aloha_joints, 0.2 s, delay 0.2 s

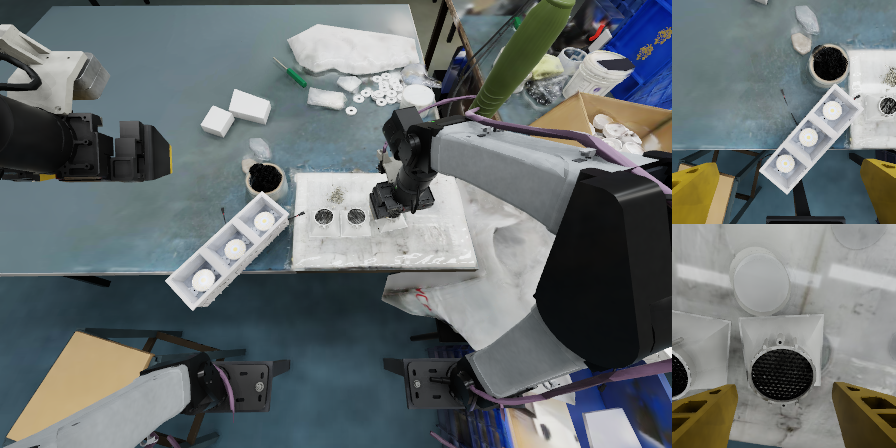R joints 16 106 73 -51 1 2, 343 -134 53, 11 2 -99, 23 -97 1, 63. L joints 13 77 97 -83 5 11, 274 277 302, 46 2 -89, 2 -100 -1, 94. Camera 58 4 556, 44 -1 -90, -1 -100 0
[0.228, 1.338, 1.692, -1.448, 0.088, 0.185, 1.00, 0.284, 1.842, 1.277, -0.891, 0.014, 0.043, 0.67]

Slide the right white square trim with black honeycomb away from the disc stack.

[0.228, 1.338, 1.692, -1.448, 0.088, 0.185, 1.00, 0.290, 1.872, 1.252, -0.825, 0.006, 0.037, 0.66]
